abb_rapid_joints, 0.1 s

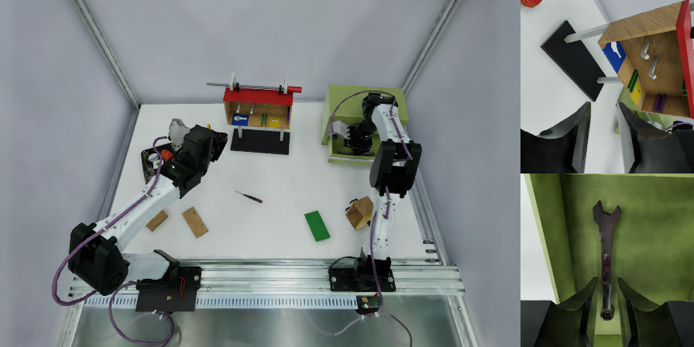R joints -7 134 120 -76 -15 -92, 458 -346 64, 4 25 -97, 100 -7 2, 22. L joints -31 73 58 -12 -26 -74, 375 139 251, 92 -3 -40, 33 -49 81, 29. Camera -174 2 951, 51 1 -86, 1 -100 -1
T_ROB_R: MoveAbsJ [-6.7,134.2,120.0,-76.1,-15.3,-92.5], vmax, fine, tool0;
T_ROB_R: g_MoveTo 21.5;
T_ROB_L: MoveAbsJ [-30.8,73.5,58.3,-12.1,-25.7,-74.2], vmax, fine, tool0;
T_ROB_L: g_MoveTo 29.2;

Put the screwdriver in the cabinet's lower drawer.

T_ROB_R: MoveAbsJ [-8.3,134.7,130.2,-86.2,-15.3,-94.0], vmax, fine, tool0;
T_ROB_R: g_MoveTo 20.6;
T_ROB_L: MoveAbsJ [-30.3,78.2,65.6,-28.9,-19.2,-81.8], vmax, fine, tool0;
T_ROB_L: g_MoveTo 35.0;
